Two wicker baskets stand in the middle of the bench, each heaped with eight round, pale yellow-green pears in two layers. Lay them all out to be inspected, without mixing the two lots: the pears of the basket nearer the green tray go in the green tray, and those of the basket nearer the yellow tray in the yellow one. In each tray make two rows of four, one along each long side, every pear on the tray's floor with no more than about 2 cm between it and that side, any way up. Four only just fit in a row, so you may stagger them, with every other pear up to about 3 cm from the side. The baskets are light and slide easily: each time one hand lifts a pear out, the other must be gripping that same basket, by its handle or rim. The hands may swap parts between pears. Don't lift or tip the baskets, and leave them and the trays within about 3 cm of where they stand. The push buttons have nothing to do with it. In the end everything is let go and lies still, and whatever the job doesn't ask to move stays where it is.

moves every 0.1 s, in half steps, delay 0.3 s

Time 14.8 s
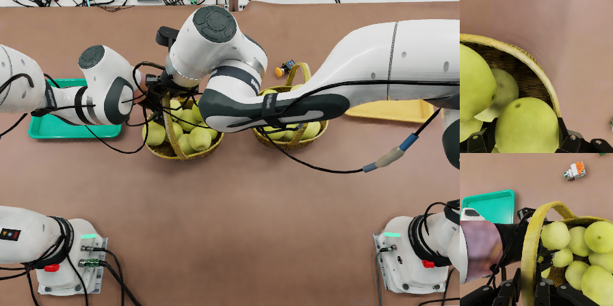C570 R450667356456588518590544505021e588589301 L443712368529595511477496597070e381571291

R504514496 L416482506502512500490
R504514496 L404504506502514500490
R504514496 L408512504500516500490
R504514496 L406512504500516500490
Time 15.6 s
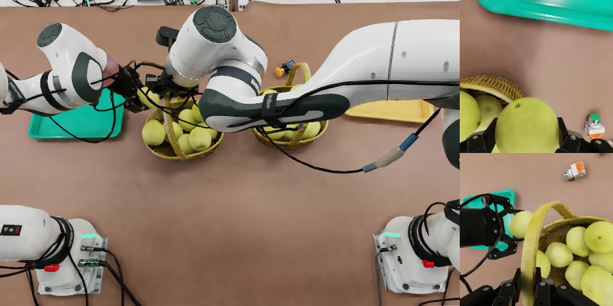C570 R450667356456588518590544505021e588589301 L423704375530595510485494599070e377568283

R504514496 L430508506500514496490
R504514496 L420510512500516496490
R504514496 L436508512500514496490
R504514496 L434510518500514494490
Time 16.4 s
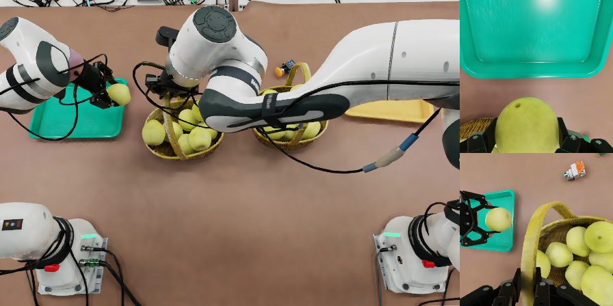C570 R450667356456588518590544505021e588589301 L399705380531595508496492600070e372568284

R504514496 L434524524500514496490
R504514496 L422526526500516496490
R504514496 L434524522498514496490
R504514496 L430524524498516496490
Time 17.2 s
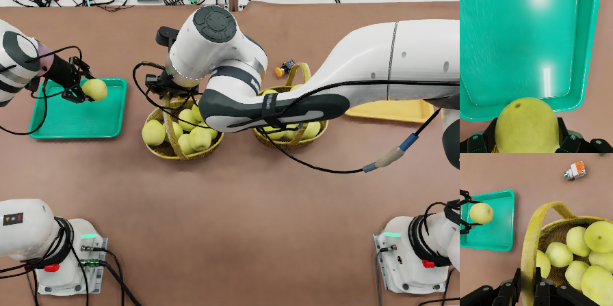C570 R450667356456588518590544505021e588589301 L377707386535593508505490599070e366570291

R504514496 L428526524498518498490
R504514496 L416526526500520496490
R504514496 L430524522500516498490
R504514496 L426526522500516496490
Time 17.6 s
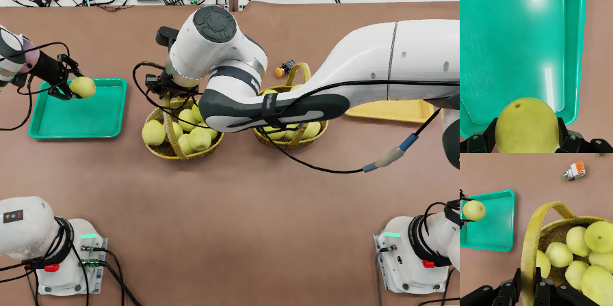C570 R450667356456588518590544504021e588589301 L366709389536593506511489599070e362572296

R504514496 L424528522500518498490
R504514496 L416528526500520496490
R504514496 L432526522498516498490
R504514496 L428528524498516496490
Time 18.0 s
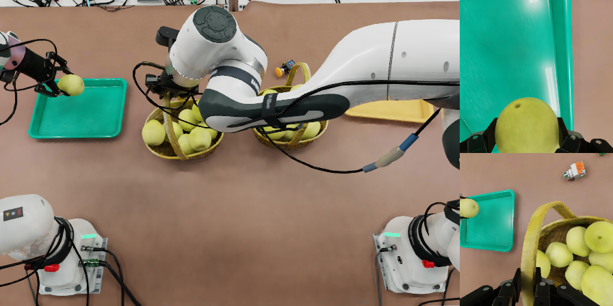C570 R450667356456588518590544504020e588589301 L355710393537593506516488598070e358575300

R504514496 L428528524500518496490
R504514496 L424528524500518496490
R504514496 L434526520500516498490
R504514496 L442526518498514498490
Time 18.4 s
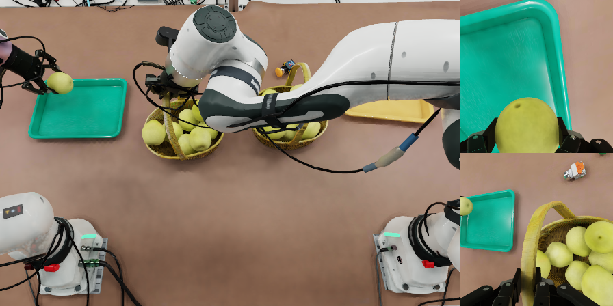C570 R450667356456588518590544504020e588589301 L344711396539592504521487597070e354578305

R504514496 L454524514498514498490
R504514496 L460522512498514498490
R504514496 L464522510498512498490
R504514496 L468520508498512498490
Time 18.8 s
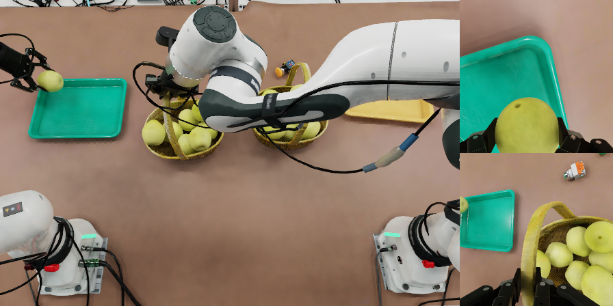C570 R450667356456588518590544504021e588589301 L335713399540592504525485596070e350582309

R504514496 L478520504498510498490
R504514496 L484524502498510498490
R504514496 L488528500498508498490
R504514496 L488530498498508498490
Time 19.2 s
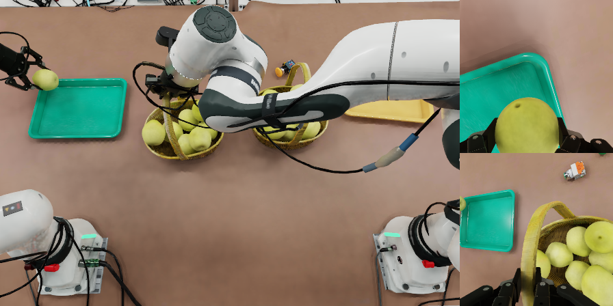C570 R450667356456588518590544504020e588589301 L329713401540591503528485595070e347584311

R504514496 L486532498498508498490
R504514496 L488530498498508498490
R504514496 L490526498498508500490
R504514496 L494520498498508500490
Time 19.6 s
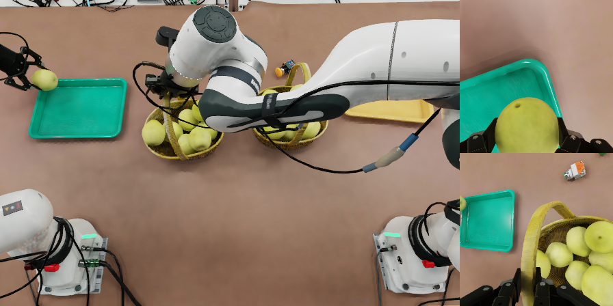C570 R450667356456588518590544504020e588589301 L328715402541591502529485594070e346586313

R504514496 L496518498500506500490
R504514496 L496516496500506500490
R504514496 L496516496500506500490
R504514496 L496514496
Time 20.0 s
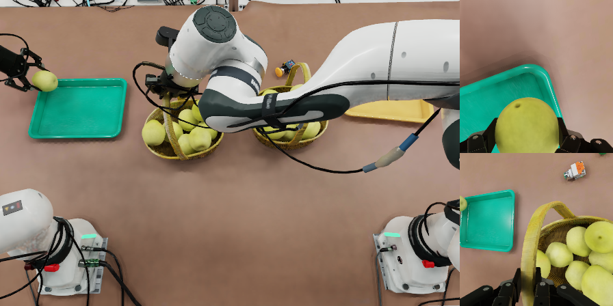C570 R450667356456588518590544504020e588589301 L327716402541591502530485594070e345587314

R504514496 L496512498
R504514496 L498506500
R504514496
R504514496
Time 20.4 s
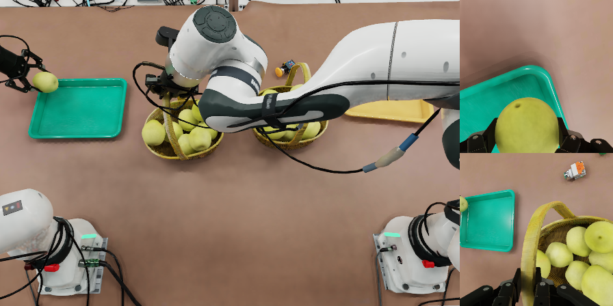C570 R450667356456588518590544504020e588589301 L326718401541591501532485594070e345588314

R504514496
R504514496
R504514496
R504514496
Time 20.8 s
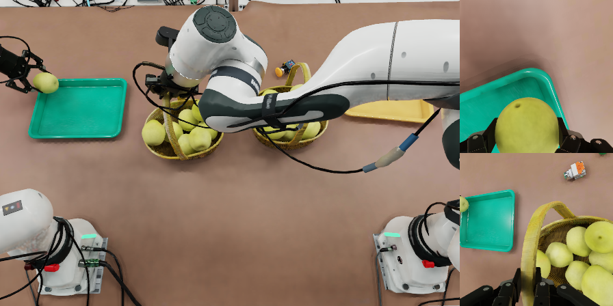C570 R450667356456588518590544505020e588589301 L326719401541591501532485593070e344589315

R504514496 L500518496
R504514496 L498536494
R504514496 L498548494
R504514496 L498556496
R506514496 L498542500
R506514496 L500526504
R506514496 L502510508
R504514496 L502502510
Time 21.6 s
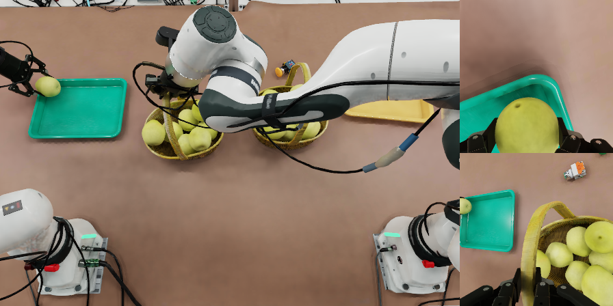C570 R450667356456588518590544505020e588589301 L326724400541591499533486593070e344590317

R506514496 L502500510
R506514496 L502500508
R506514496 L504500506504498500519
R506514496 L506500506502498498519
